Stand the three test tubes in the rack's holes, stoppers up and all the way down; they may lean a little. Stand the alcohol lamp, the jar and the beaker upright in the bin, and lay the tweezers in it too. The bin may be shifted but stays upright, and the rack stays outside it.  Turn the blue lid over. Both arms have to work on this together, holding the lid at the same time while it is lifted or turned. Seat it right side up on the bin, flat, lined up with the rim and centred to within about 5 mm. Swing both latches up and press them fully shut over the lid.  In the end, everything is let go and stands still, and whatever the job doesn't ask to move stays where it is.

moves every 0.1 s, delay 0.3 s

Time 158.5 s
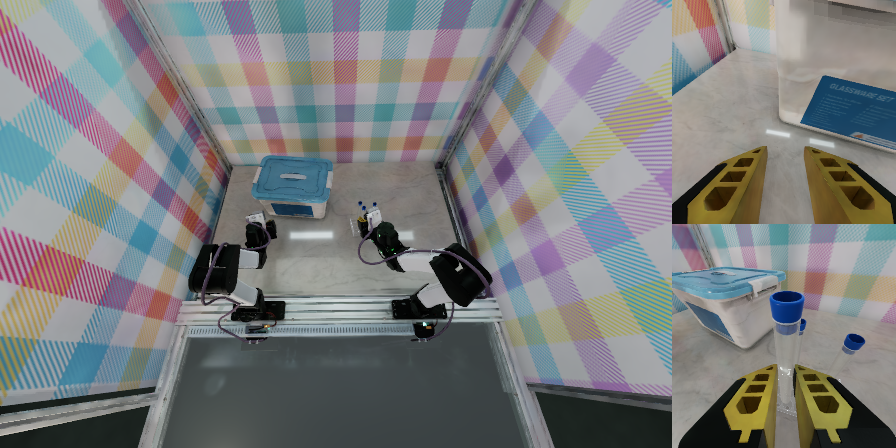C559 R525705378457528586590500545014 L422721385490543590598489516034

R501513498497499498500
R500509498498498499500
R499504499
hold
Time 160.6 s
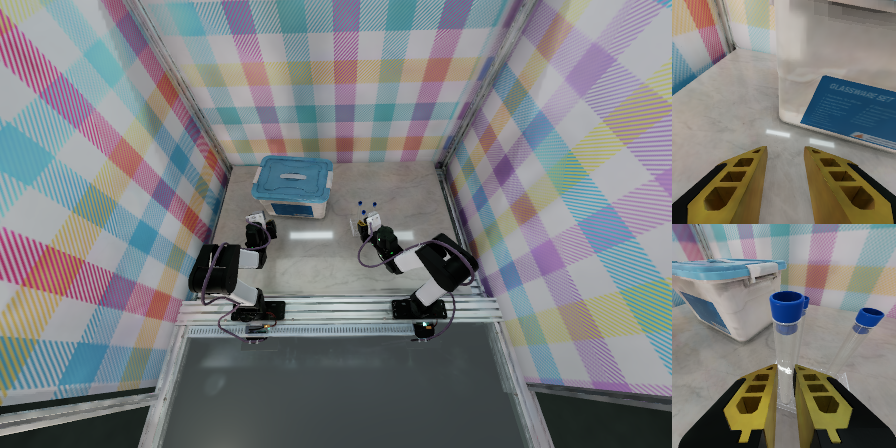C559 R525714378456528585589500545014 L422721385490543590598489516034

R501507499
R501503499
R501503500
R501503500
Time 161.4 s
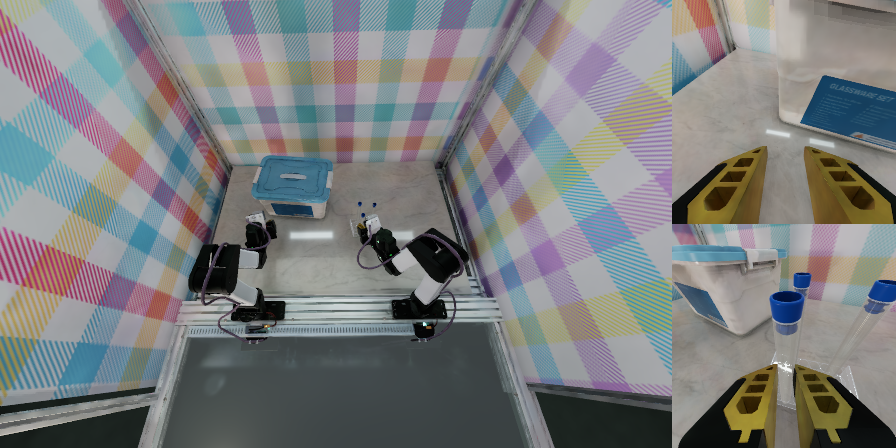C559 R526718378457529585589500546014 L422721385490543590598489516034

R501503500
R501503500
R502503500
R502503500
R501503500499501499521
R501503500499500499521
R501502500499500499513
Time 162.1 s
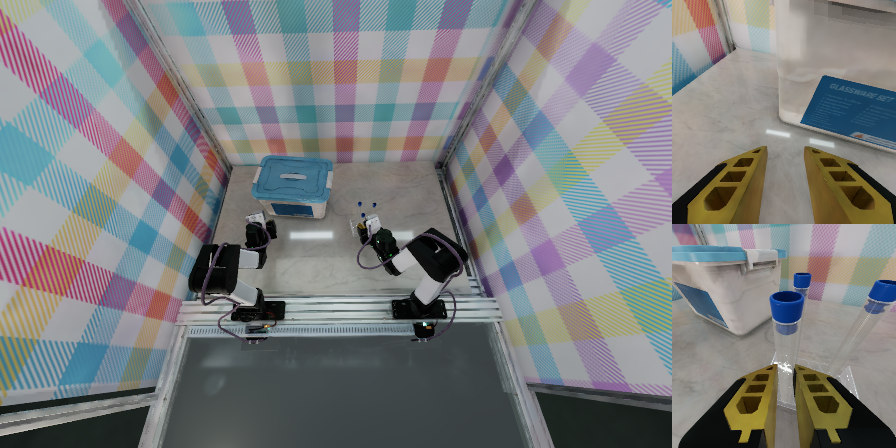C559 R525718378457529585589500546014 L422721385490543590598489516034

hold
hold
R499497500
R501502499498500499500
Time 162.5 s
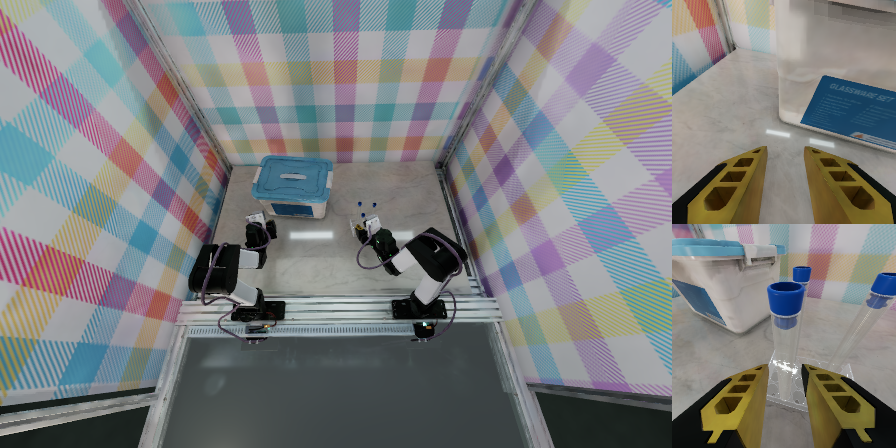C559 R526719377457531585589499545034 L422721385490543590598489516034

R502506498497501498500
R507505489495501497500
R512501480495501496500
R515494474495501497500
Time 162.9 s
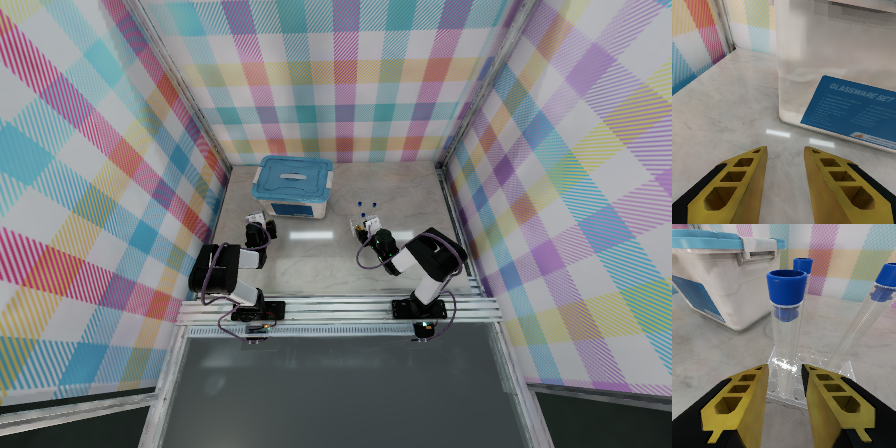C559 R526721377458534584589499545034 L422721385490543590598489516034

R513489473496500497500
R512487475496500497500
R513488475495501497500
R509472478501500501500
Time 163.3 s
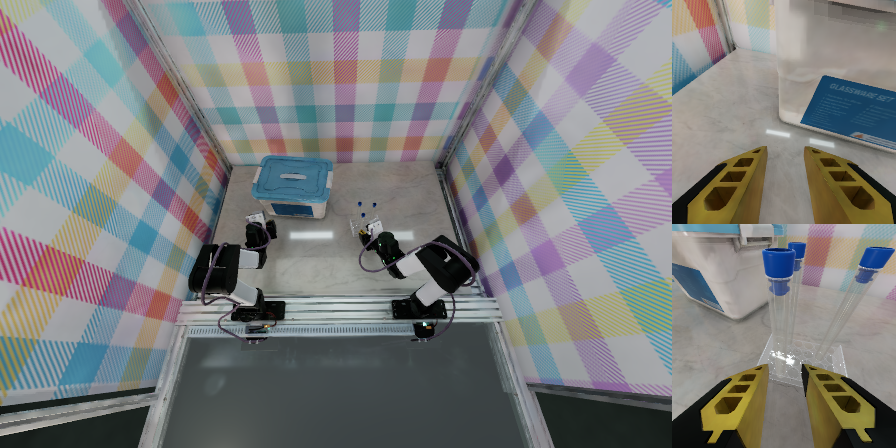C559 R530719371460538583590498544034 L422721385490543590598489516034

R505457481507499506500
R503469488505500505500
R502487493
R501504497
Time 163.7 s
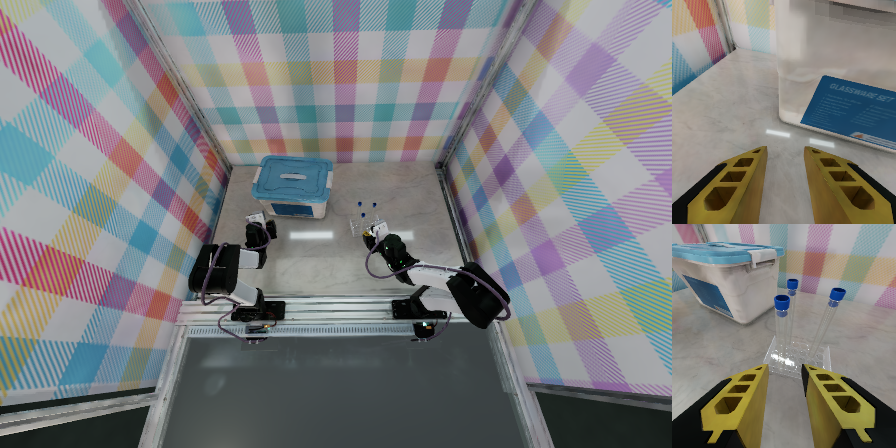C559 R533708365458533585589498545034 L422721385490543590598489516034

R500504498
hold
R499497499
R499496500
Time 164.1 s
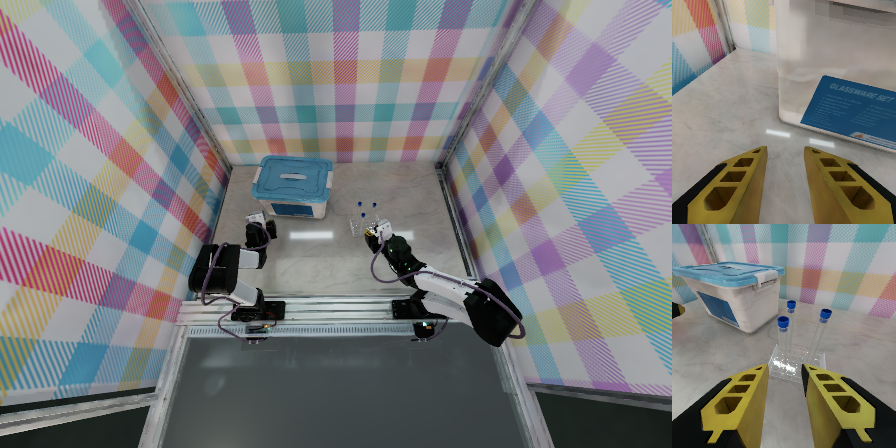C559 R533705363458531585589498545034 L422721385490543590598489516034

R499496500
R499495501
R499495501
R499495501
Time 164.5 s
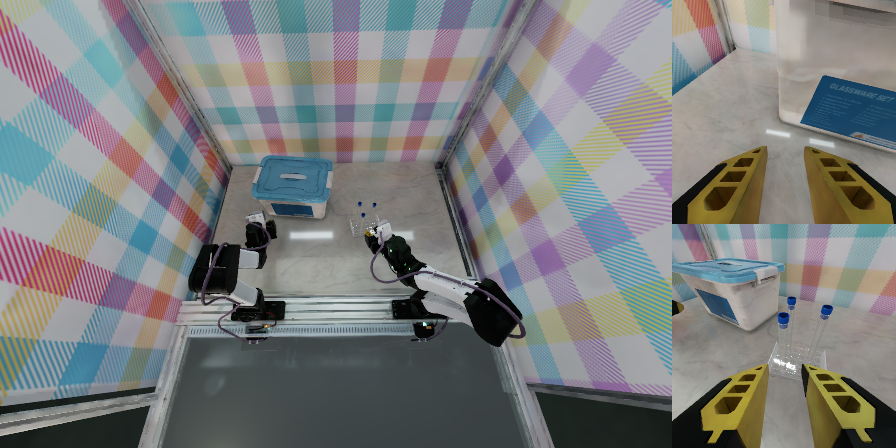C559 R533706363458532585589499545034 L422721385490543590598489516034

R499495501
R499495501
R499495501
R499496501
R499496501
R499497501
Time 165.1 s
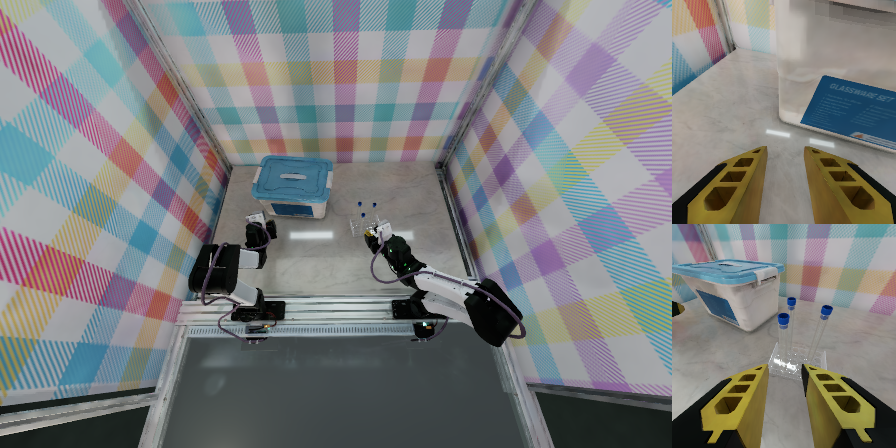C559 R533706363458532585590499545034 L422721385490543590598489516034

R499497501
R499497501
R499497501
R499497501
R500498501
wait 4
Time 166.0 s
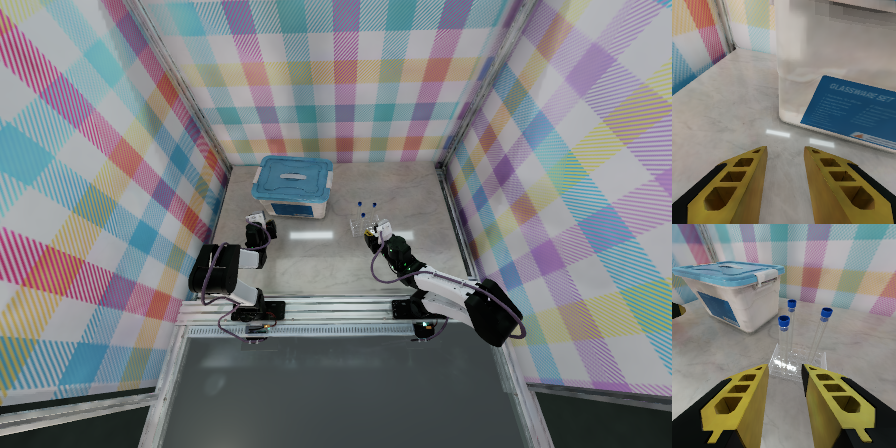C559 R533705363458531585589499545034 L422721385490543590598489516034

hold
hold
hold
hold
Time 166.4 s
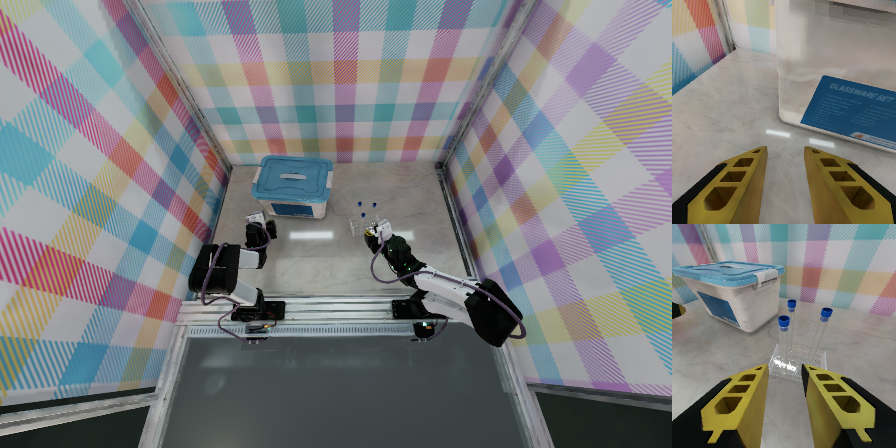C559 R533705363458531585589499545034 L422721385490543590598489516034

done
